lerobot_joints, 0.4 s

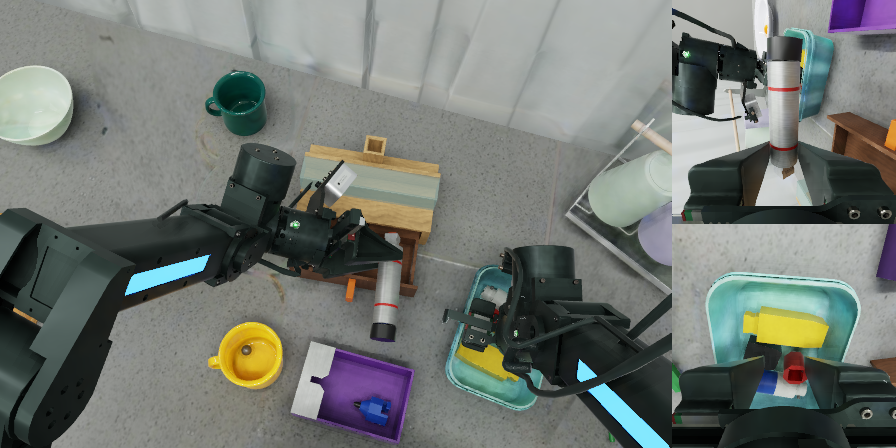R joints 11 126 72 -21 2 15, 408 -172 41, 20 3 -98, 6 100 5, 41. L joints -14 136 79 13 61 -44, 448 -8 129, 12 -93 -35, -2 35 -94, 28. Camera 210 0 780, 38 9 -92, 24 -97 0
{"right_j1.pos": 11.1, "right_j2.pos": 125.5, "right_j3.pos": 71.8, "right_j4.pos": -21.2, "right_j5.pos": 1.7, "right_j6.pos": 15.2, "right_grip.pos": 48, "left_j1.pos": -13.7, "left_j2.pos": 135.8, "left_j3.pos": 78.7, "left_j4.pos": 12.5, "left_j5.pos": 61.1, "left_j6.pos": -44.4, "left_grip.pos": 32}

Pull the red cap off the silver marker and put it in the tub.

{"right_j1.pos": 10.9, "right_j2.pos": 122.2, "right_j3.pos": 70.8, "right_j4.pos": -23.0, "right_j5.pos": 1.2, "right_j6.pos": 14.6, "right_grip.pos": 55, "left_j1.pos": -13.0, "left_j2.pos": 134.9, "left_j3.pos": 78.4, "left_j4.pos": 12.0, "left_j5.pos": 61.5, "left_j6.pos": -42.9, "left_grip.pos": 0}
